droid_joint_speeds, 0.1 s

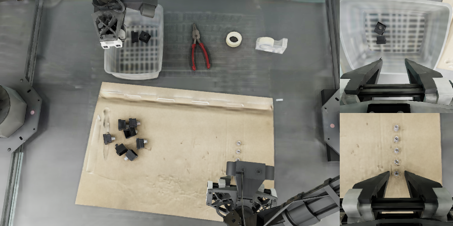R joints 37 27 13 -23 75 143, -148 -153 21, 53 -7 -85, -8 -100 3, 25. L joints 35 7 19 -4 60 32, 207 152 106, -1 -9 -100, -100 -8 2, 43. Camera -168 -18 788, 24 5 -97, 4 -100 -4

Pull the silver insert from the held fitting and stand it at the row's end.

[0.00, -0.06, -0.02, 0.01, 0.05, -0.03, 0.56, -0.77, -0.43, 0.53, 0.10, 0.00, -1.04, 0.32]
